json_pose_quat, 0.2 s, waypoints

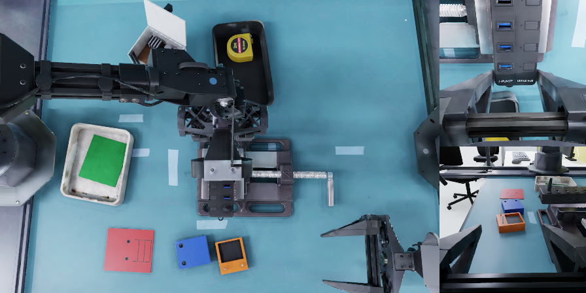R -199 -169 109, 1 100 -3, 100 -1 1, 70. L 27 21 93, -9 3 -100, 1 100 2, 46. Camera -152 4 806, 22 3 -98, 0 -100 -3
{"right": {"position": [-0.199, -0.169, 0.109], "rotation": [0.485, -0.509, -0.508, -0.498], "gripper": 0.070}, "left": {"position": [0.027, 0.021, 0.093], "rotation": [0.043, -0.002, -0.999, -0.012], "gripper": 0.046}}

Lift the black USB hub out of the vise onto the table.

{"right": {"rotation": [0.484, -0.509, -0.509, -0.498]}, "left": {"position": [0.028, 0.021, 0.106], "rotation": [0.042, -0.001, -0.999, -0.006], "gripper": 0.029}}
